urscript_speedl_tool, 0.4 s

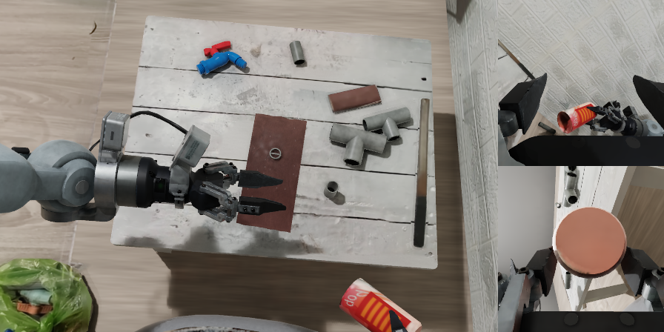R 216 892 33, -17 36 92, 16 93 -34, 56. L 43 758 201, 99 9 -7, 2 -78 -63, 85. Camera 1239, 0 95 30, 100 0 0

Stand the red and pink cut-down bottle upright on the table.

speedl(in_tool([-0.021, -0.123, 0.045, 0.39, -0.10, 0.28]), a=5) # right
rq_move(214) # right
speedl(in_tool([0.007, 0.005, 0.015, -0.08, -0.01, -0.12]), a=5) # left
rq_move(19) # left
